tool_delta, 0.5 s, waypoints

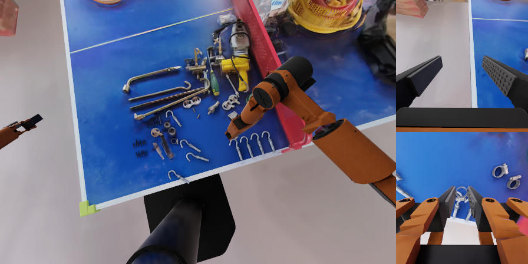R 109 602 130, -1 100 -1, 85 1 53, 23. L -630 504 167, -20 71 68, 95 -2 30, 72. Base. Camera 651, -5 97 23, 100 5 0

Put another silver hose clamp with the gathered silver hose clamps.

R486598497499501534496 L500500500500500500500 B500500500
